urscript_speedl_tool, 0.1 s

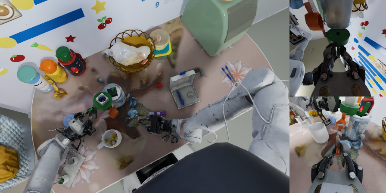R -22 829 97, -96 19 19, 19 0 98, 10. L -229 763 137, 67 -7 74, -74 0 68, 8. Camera 914, 0 97 26, 100 0 0

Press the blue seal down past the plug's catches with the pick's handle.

speedl(in_tool([-0.049, -0.013, -0.019, -0.14, 0.00, 0.04]), a=5) # right
rq_move(255) # right
speedl(in_tool([0.000, 0.000, 0.000, 0.00, 0.00, 0.00]), a=5) # left
rq_move(255) # left
